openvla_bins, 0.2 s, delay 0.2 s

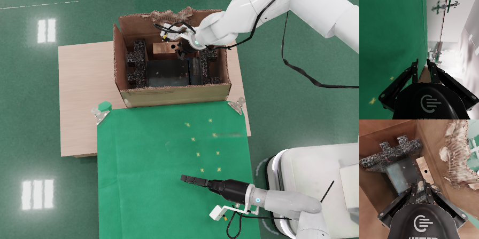R -3 -280 1321, -28 -7 96, 36 -93 4, 19. L 22 215 1220, -88 -14 45, -39 -33 -86, 29. Camera 1327, 0 -24 -97

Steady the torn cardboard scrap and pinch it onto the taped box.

130 118 150 131 125 132 38 128 128 128 128 128 128 77
